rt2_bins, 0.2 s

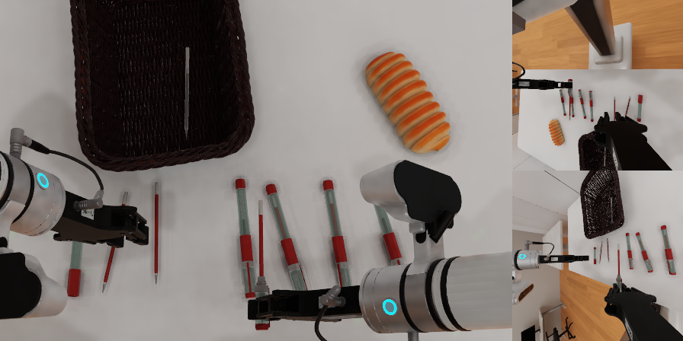R 214 1 139, -1 71 -70, 2 -70 -71, 13. L 287 144 145, 0 -36 -93, -4 93 -36, 23. Camera 150 -2 848, 28 2 -96, 2 -100 -1

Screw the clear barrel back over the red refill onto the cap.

0 128 128 128 128 128 128 255 129 164 111 165 128 127 159
